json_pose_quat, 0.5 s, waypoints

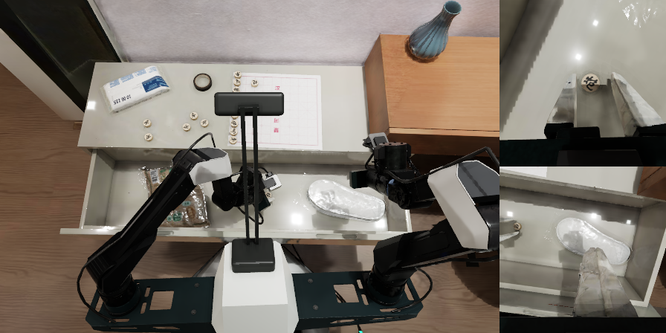R 236 -318 371, 48 4 -88, 9 -100 0, 0. L 245 -65 120, 24 -55 -80, -91 -41 1, 40. Camera -27 -2 1230, 32 0 -95, -4 -100 -1
{"right": {"position": [0.236, -0.318, 0.371], "rotation": [0.010, -0.968, -0.043, -0.246], "gripper": 0.000}, "left": {"position": [0.245, -0.065, 0.120], "rotation": [0.176, 0.795, -0.515, 0.266], "gripper": 0.040}}

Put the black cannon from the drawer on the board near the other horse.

{"right": {"rotation": [0.010, -0.968, -0.043, -0.247]}, "left": {"position": [0.246, -0.062, 0.091], "rotation": [0.175, 0.794, -0.517, 0.268], "gripper": 0.041}}
